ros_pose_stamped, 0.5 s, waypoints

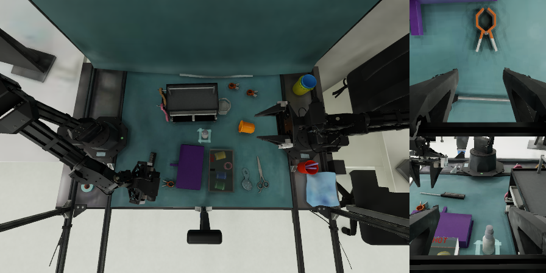R -8 -182 271, -3 99 -11, 100 3 2, 67. L -200 210 82, -5 -34 -94, -99 11 1, 44. Camera -154 5 783, 21 -1 -98, 1 -100 1
right_pose: {position: {x: -0.0082, y: -0.1819, z: 0.2713}, orientation: {x: -0.515, y: -0.537, z: -0.469, w: 0.475}}
right_gripper: {position: 0.0666}
left_pose: {position: {x: -0.2004, y: 0.2096, z: 0.0824}, orientation: {x: 0.657, y: -0.734, z: 0.111, w: 0.135}}
left_gripper: {position: 0.0435}

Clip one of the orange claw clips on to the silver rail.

right_pose: {position: {x: -0.0086, y: -0.1818, z: 0.2716}, orientation: {x: -0.514, y: -0.538, z: -0.470, w: 0.475}}
left_pose: {position: {x: -0.2071, y: 0.2123, z: 0.0829}, orientation: {x: 0.654, y: -0.738, z: 0.109, w: 0.128}}
left_gripper: {position: 0.0436}
